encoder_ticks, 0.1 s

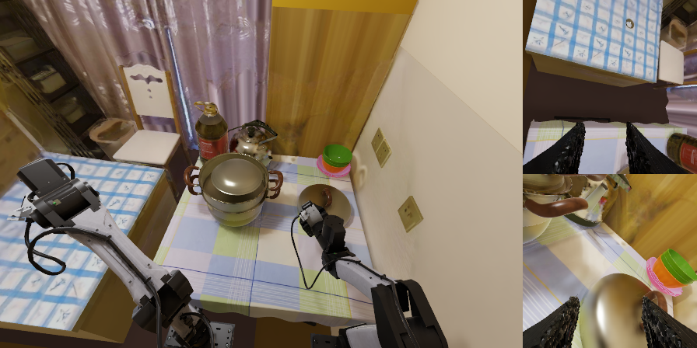R joints 16 83 34 35 -1 -33, 410 -108 166, 92 29 -26, 38 -76 53, 55. L joints 60 88 119 -79 0 -44, 176 535 372, 33 58 -75, 89 7 45, 37. Camera -99 53 870, 69 4 -72, 9 -100 3
2234,2993,2430,2444,2032,1673,55,2727,3048,3403,1146,2050,1553,37

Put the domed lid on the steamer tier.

2203,3010,2405,2548,1986,1738,55,2727,3048,3403,1146,2050,1553,38
